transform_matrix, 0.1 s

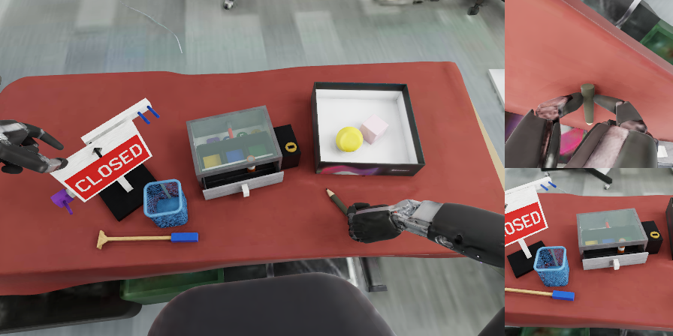R 302 -285 7, 46 17 -87, -41 91 -3, 13, tips 19 19 141, 20 58 143, 4 36 88, -12 31 84, -31 31 83. L 438 285 266, 14 -64 -75, 92 37 -14, 28, tips 14 18 140, 13 70 146, 15 37 84, 30 31 80, 47 27 75. Camera 98 -6 766, 46 -7 -89, -16 -99 -1
right matrix: -0.791 -0.405 0.458 0.302 -0.367 0.914 0.174 -0.285 -0.489 -0.030 -0.872 0.007; gripper: 0.013; thumb: 0.019 0.019 0.141; index: 0.020 0.058 0.143; middle: 0.004 0.036 0.088; ring: -0.012 0.031 0.084; little: -0.031 0.031 0.083
left matrix: -0.365 0.920 0.145 0.438 0.671 0.368 -0.643 0.285 -0.645 -0.138 -0.752 0.266; gripper: 0.028; thumb: 0.014 0.018 0.140; index: 0.013 0.070 0.146; middle: 0.015 0.037 0.084; ring: 0.030 0.031 0.080; little: 0.047 0.027 0.075

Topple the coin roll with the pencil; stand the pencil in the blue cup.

right matrix: -0.832 -0.350 0.431 0.316 -0.306 0.937 0.170 -0.270 -0.463 0.010 -0.886 0.020; gripper: 0.000
left matrix: -0.365 0.920 0.145 0.438 0.671 0.368 -0.643 0.285 -0.645 -0.137 -0.752 0.266; gripper: 0.035
